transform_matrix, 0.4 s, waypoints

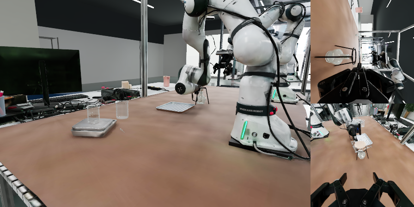R 400 -252 225, 16 64 -75, 97 -25 -1, 87. L 433 28 156, 8 -100 -3, 1 -3 100, 2. Camera -121 1322 310, 58 -78 -21, -80 -60 0
right matrix: 0.196 0.968 0.156 0.400 0.724 -0.251 0.643 -0.252 0.661 -0.013 -0.750 0.225; gripper: 0.087
left matrix: 0.997 0.005 0.080 0.433 0.080 -0.029 -0.996 0.028 -0.003 1.000 -0.029 0.156; gripper: 0.002

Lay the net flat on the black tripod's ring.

right matrix: 0.180 0.972 0.149 0.402 0.741 -0.234 0.629 -0.258 0.647 -0.003 -0.763 0.225; gripper: 0.088
left matrix: 0.994 0.005 0.110 0.439 0.110 -0.036 -0.993 0.021 -0.001 0.999 -0.036 0.154; gripper: 0.000
